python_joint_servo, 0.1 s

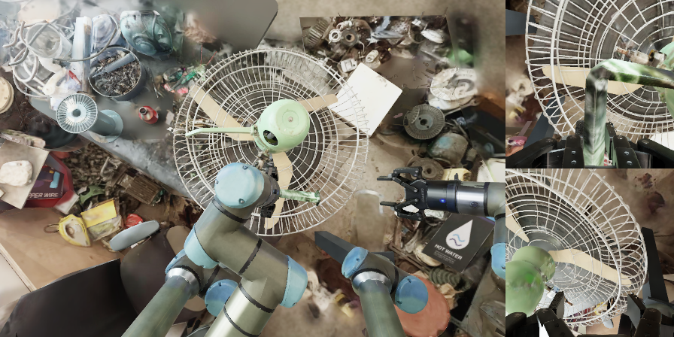R joints 60 -119 114 -70 -55 -137, 338 -166 339, 9 61 -79, -96 -15 -23, 70. L joints 55 -112 111 -98 -106 63, 338 141 331, -4 -30 -95, 99 -13 0, 25. Camera 340 212 1006, 10 -1 -99, -2 -100 1
right.servo_j([1.048, -2.076, 1.993, -1.230, -0.957, -2.397])
right.gripper.move(0.070)
left.servo_j([0.964, -1.947, 1.939, -1.710, -1.853, 1.091])
left.gripper.move(0.025)

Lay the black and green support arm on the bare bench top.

right.servo_j([0.854, -2.034, 2.013, -1.204, -1.012, -2.796])
right.gripper.move(0.079)
left.servo_j([1.176, -1.951, 1.912, -1.609, -1.887, 1.347])
left.gripper.move(0.000)
